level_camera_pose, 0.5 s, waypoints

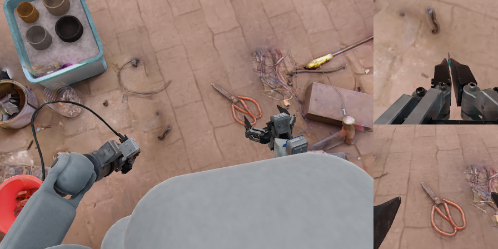R 215 957 249, -24 58 78, 95 -1 30, 101. L -151 1047 140, 38 88 29, 59 2 -81, 5. Camera 1189, 0 98 21, 100 0 0
R554739312476558578595499530101 L462762285538588529559502419005

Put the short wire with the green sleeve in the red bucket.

L426755268517591539590502455000
